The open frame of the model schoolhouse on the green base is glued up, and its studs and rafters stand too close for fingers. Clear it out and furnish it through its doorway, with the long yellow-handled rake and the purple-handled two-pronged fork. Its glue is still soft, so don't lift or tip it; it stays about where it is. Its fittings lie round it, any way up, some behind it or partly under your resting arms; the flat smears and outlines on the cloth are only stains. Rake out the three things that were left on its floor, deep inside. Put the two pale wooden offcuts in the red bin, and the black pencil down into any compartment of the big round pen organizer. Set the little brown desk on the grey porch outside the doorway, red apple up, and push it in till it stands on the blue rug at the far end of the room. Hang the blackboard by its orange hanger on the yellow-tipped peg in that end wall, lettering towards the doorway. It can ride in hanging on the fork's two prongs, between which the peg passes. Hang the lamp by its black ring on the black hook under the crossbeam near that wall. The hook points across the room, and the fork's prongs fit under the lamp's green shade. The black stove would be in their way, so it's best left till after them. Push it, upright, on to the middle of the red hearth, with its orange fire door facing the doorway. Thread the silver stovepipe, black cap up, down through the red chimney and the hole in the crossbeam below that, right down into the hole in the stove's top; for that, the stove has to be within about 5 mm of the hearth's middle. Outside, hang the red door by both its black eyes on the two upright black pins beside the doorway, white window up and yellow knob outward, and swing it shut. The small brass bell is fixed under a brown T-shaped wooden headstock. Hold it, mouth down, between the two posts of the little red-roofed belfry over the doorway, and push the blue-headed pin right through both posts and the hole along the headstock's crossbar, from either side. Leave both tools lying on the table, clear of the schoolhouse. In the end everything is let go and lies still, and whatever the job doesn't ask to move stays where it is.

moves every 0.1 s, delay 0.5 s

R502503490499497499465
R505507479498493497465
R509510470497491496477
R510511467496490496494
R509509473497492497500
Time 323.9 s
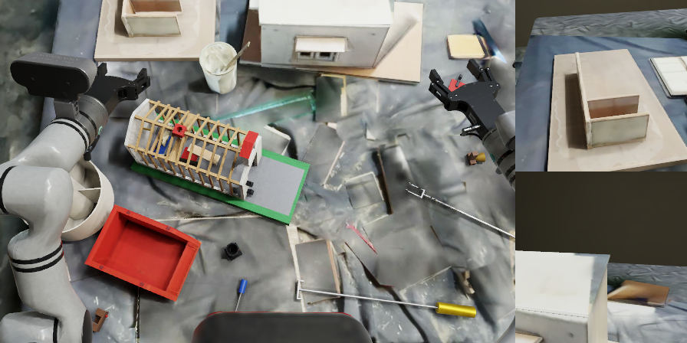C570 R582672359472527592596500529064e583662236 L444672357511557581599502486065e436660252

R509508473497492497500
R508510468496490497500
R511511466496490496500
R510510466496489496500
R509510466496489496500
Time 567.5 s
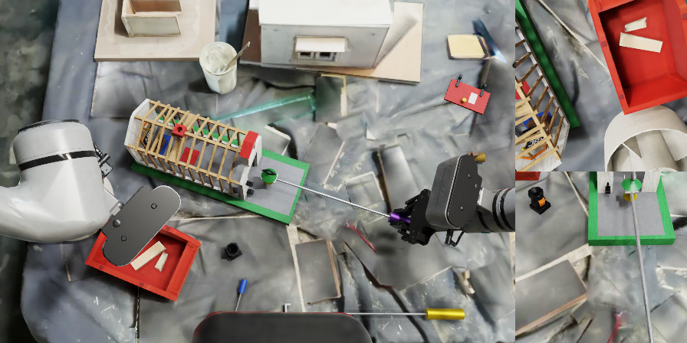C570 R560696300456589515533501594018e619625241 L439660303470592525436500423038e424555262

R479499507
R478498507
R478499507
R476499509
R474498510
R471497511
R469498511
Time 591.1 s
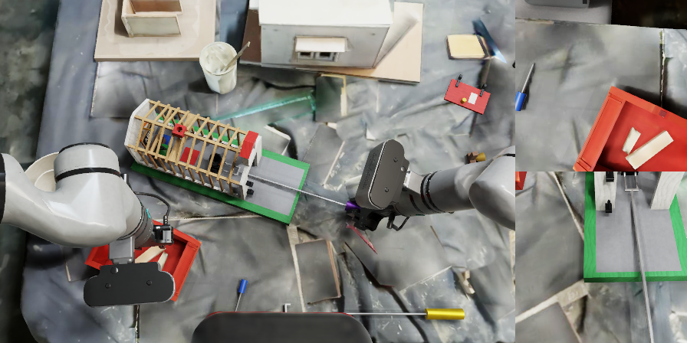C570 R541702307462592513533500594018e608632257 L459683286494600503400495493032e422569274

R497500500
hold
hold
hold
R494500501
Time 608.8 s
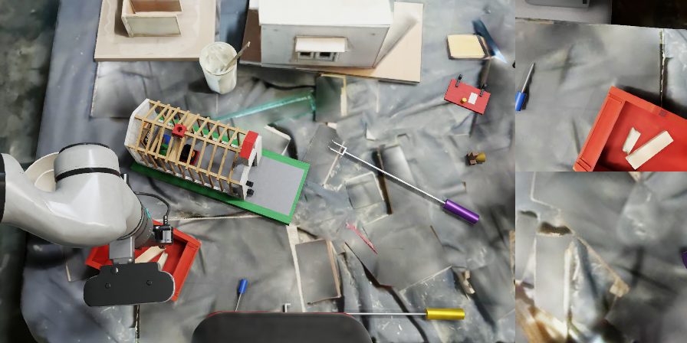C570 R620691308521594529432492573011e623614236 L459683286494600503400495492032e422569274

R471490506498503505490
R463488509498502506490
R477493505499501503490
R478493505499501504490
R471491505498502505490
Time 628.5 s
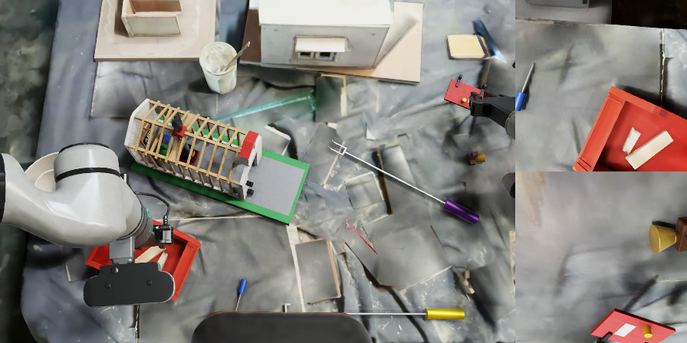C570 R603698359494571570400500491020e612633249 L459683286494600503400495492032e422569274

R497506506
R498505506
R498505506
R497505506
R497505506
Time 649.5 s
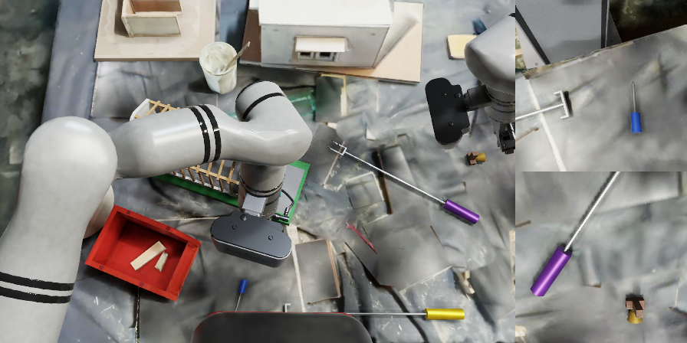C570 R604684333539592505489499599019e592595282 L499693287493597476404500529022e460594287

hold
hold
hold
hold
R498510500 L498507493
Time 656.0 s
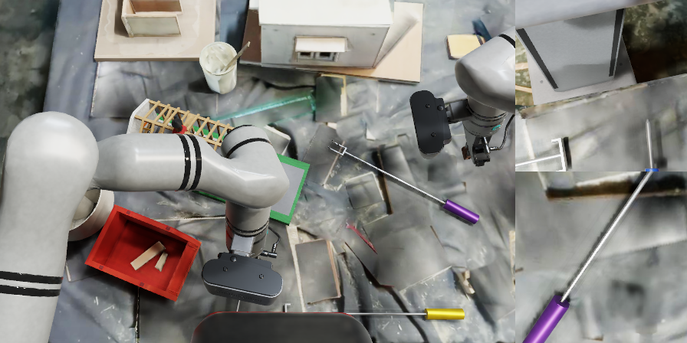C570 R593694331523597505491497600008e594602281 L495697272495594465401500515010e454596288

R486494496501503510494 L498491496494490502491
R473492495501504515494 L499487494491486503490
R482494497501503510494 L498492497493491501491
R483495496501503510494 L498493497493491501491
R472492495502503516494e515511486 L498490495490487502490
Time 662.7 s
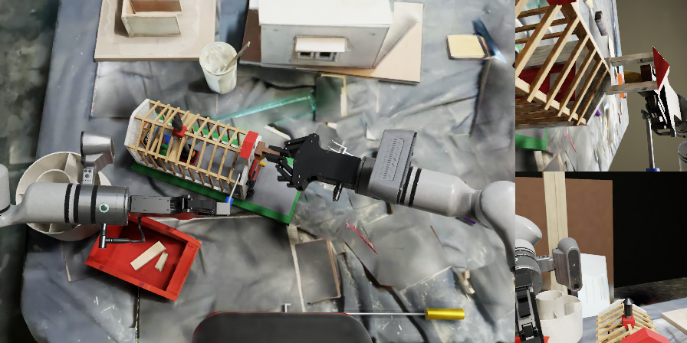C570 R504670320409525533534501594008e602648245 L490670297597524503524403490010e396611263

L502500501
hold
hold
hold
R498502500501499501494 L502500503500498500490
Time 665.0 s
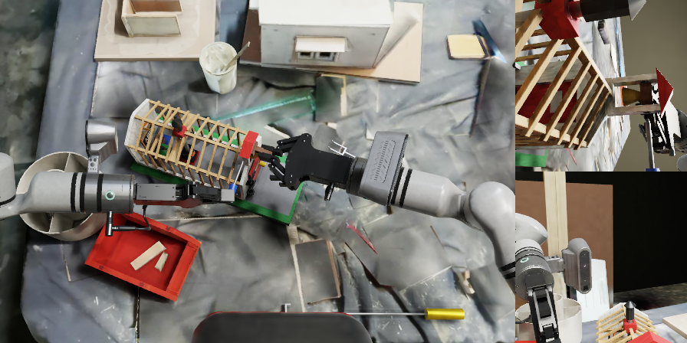C570 R501670320408523533534500594008e599650245 L492670302597524504525403492010e397612265

hold
L501500501
L502500502
L502500502
L502500503
L502500503
L502499502
L502499502
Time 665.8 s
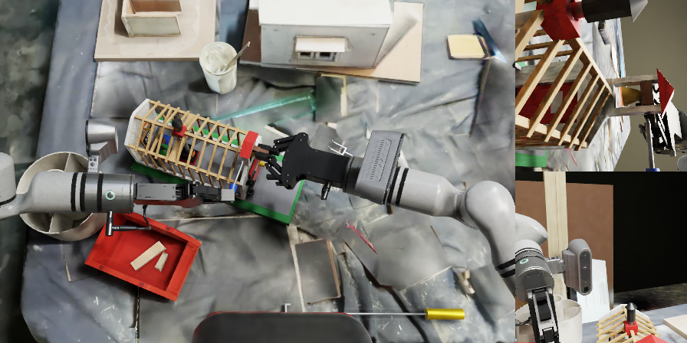C570 R500670321408523533534500594008e599650246 L492670302597524505525403492010e397612265

L502499503
L501499503
L501500503
L501500503
L501500504
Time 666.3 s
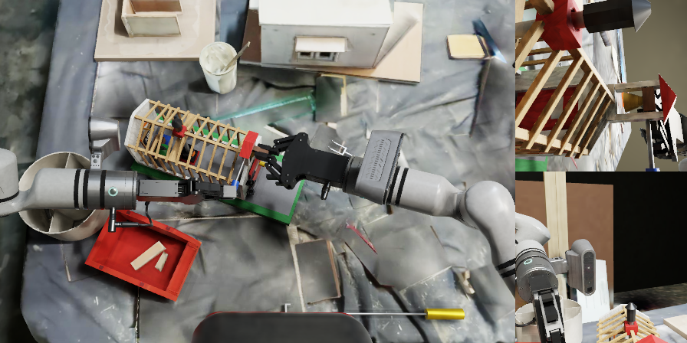C570 R500670321408523533534500594008e599650246 L493670303597525505525403492010e398612266

L501500503
L501500503
L501500503
L501500503
L501500503
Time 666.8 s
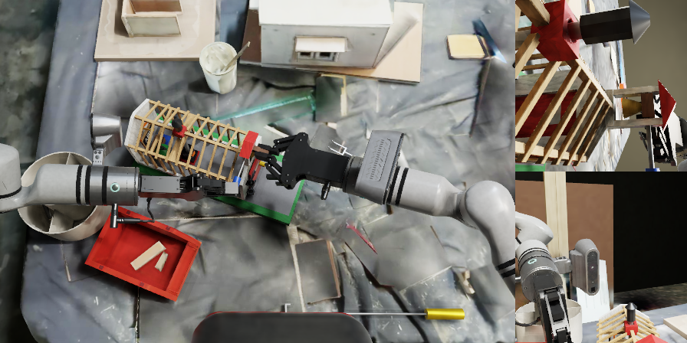C570 R500670321408523533534500594008e599650246 L493670305597524504525403492010e399613267

L501500504
L501500502
hold
hold
hold
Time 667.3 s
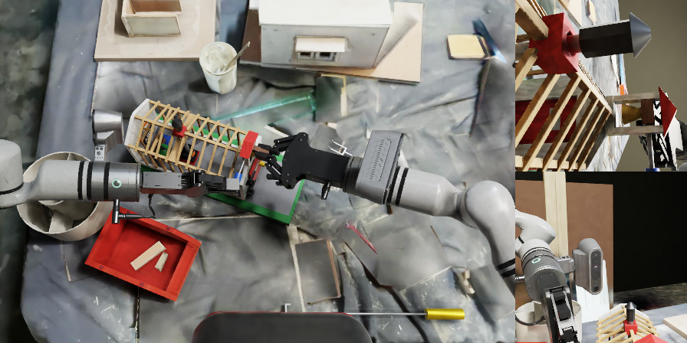C570 R500670321408523533534500594008e599650246 L494670306597524505525403492010e400613268

L501500502
L501500503
L501500503
L501500503
L502500504
L502500504
L501500503
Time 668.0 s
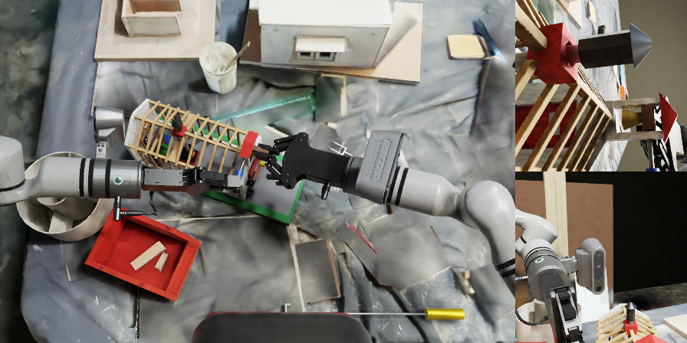C570 R500670321408523533534500594008e599650246 L494670308597524505525403492010e400613269

L501500503
L501500503
L501500503
L501500504
L502500504
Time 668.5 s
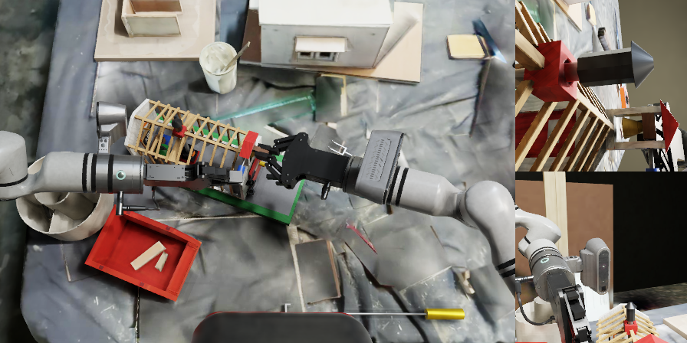C570 R500670321408523533534500594008e599650246 L495670310597524505525403492010e402614270

L502501504
L501501503
L501500503
L501500503
L501500502
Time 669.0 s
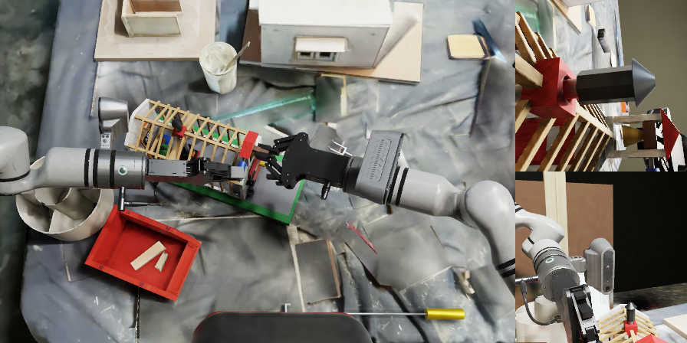C570 R500670321408523533534500594008e599650246 L496670311597524505525403492010e403614271

hold
hold
hold
R500500500500500499514 L500500500500500500514
R500500500500500499512 L500500500500500500512
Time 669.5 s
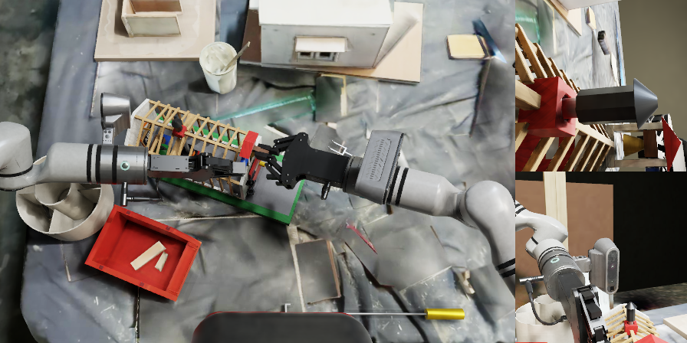C570 R500670321408523533534500594008e599650246 L496670313597524505525403492010e404615272

R500501501501500500510 L500500500500500500509
hold
hold
hold
hold
hold
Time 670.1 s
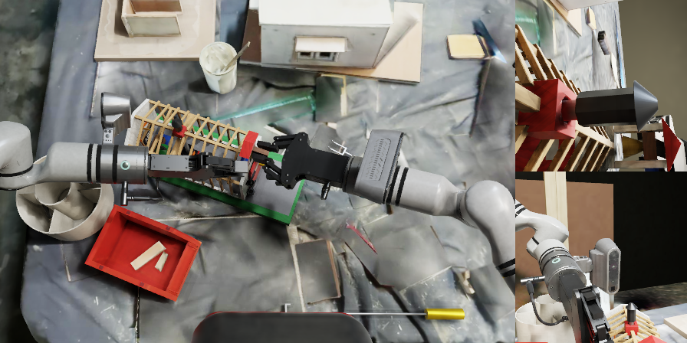C570 R500671321408523533533499594019e599650246 L496670313597524505525403492021e404615272

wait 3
R507498497 L492499499
R514497495 L485497499
R519495493 L477494500
R521494492 L474492498
R524492492 L472489498
R523492492 L474488498
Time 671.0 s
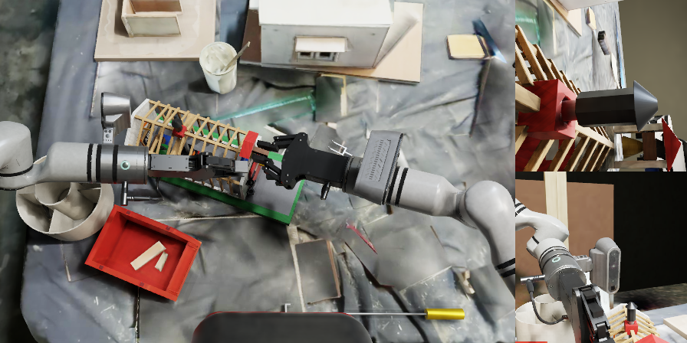C570 R501670320408523533534499594019e600650245 L496669313597524504524403491021e403614271

R519493493 L478489499
R510497495 L487494499
R508497496 L490496499
R509495495 L489495499
R510496496 L488494500
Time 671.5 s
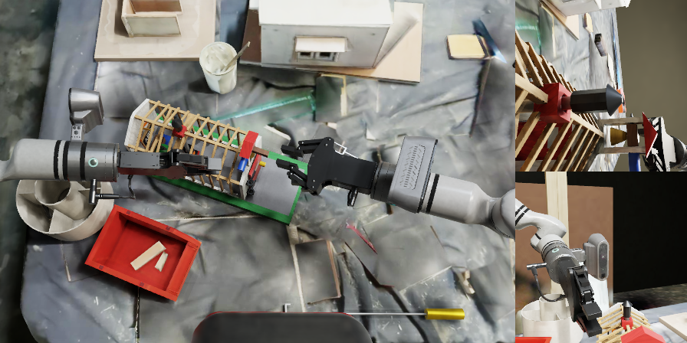C570 R512666317408523533534499594019e605647240 L484664312597524504524403492021e400611269

R508497497e500501496 L490495499
R507497497e499501497 L492496499
R505498497 L492497499
R505498497 L492496500
R506497497 L492496500
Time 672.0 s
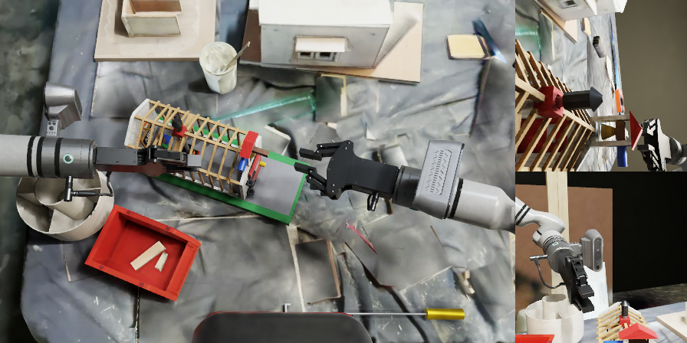C570 R518664315409523533534499594019e607645237 L478660312597524504524403492021e398608267

R504498498 L494498499
R502499499 L496500499
L498500500
hold
hold
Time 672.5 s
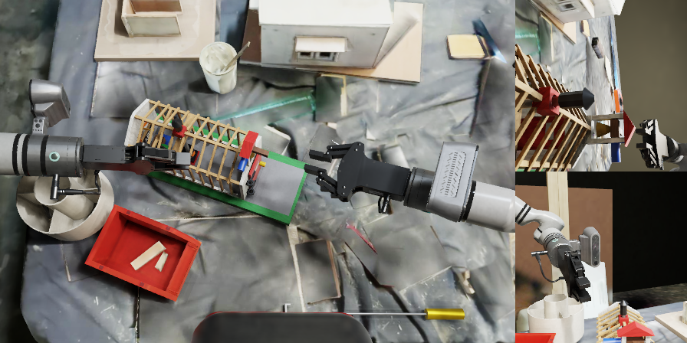C570 R521663314409523533534499594019e608645235 L475658312597524505524403492021e397607266

hold
hold
hold
hold
hold
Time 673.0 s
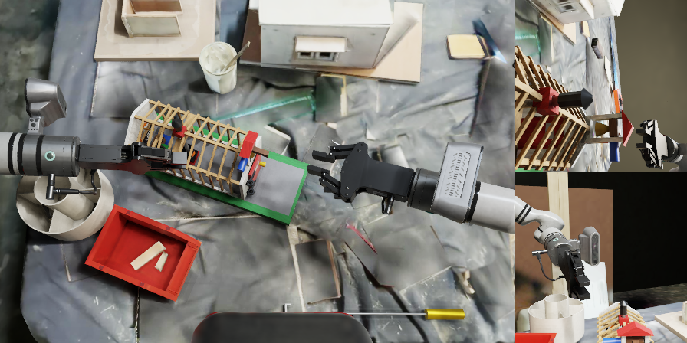C570 R521663313408523533534499594019e608645235 L475658312597524505525403492021e397607266

hold
hold
hold
hold
hold
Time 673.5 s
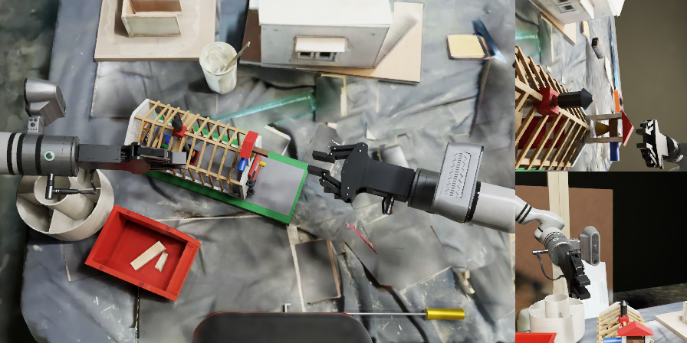C570 R521663313408523533534499594019e608645235 L474658312597524505525403492021e397607266

hold
hold
hold
hold
hold
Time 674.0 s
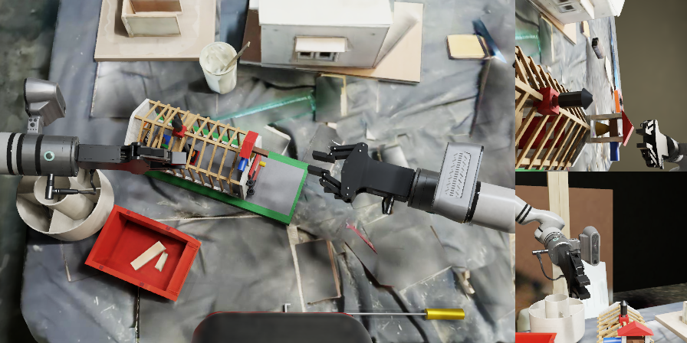C570 R521663313408523533534499594019e608645235 L474658312597524505525403492021e397607266

done
